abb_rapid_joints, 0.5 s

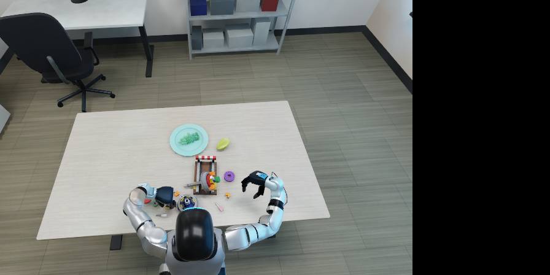R joints -27 -62 -3 38 9 -52 63, 228 -259 149, -63 53 -57, 65 76 -1, 45, tips -56 55 113, -54 108 120, -62 49 36. L joints -78 49 -112 37 51 -48 62, 233 155 46, -10 4 -99, -30 -95 -1, 28, tips 2 63 124, 2 100 130, 42 42 54. Camera -154 -32 1215, 56 -3 -83, -7 -100 -1
T_ROB_R: MoveAbsJ [-27.2,-61.9,-3.2,37.5,9.4,-51.9,63.1], vmax, fine, tool0;
T_ROB_R: g_MoveTo 44.7;
T_ROB_R: Set_thumb [-56.3,54.8,113.0];
T_ROB_R: Set_index [-53.7,107.7,120.4];
T_ROB_R: Set_middle [-62.0,48.8,35.9];
T_ROB_L: MoveAbsJ [-77.7,49.2,-112.3,37.0,51.4,-48.0,62.1], vmax, fine, tool0;
T_ROB_L: g_MoveTo 28.4;
T_ROB_L: Set_thumb [2.1,62.8,123.7];
T_ROB_L: Set_index [2.0,99.6,130.0];
T_ROB_L: Set_middle [41.8,41.8,54.1];

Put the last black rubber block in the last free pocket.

T_ROB_R: g_MoveTo 49.2;
T_ROB_R: Set_thumb [-56.2,55.2,113.0];
T_ROB_R: Set_index [-53.5,107.0,120.3];
T_ROB_L: MoveAbsJ [-75.3,43.6,-113.1,46.4,52.8,-48.6,66.9], vmax, fine, tool0;
T_ROB_L: g_MoveTo 35.1;
T_ROB_L: Set_thumb [2.1,63.0,123.6];
T_ROB_L: Set_index [2.0,99.5,130.0];
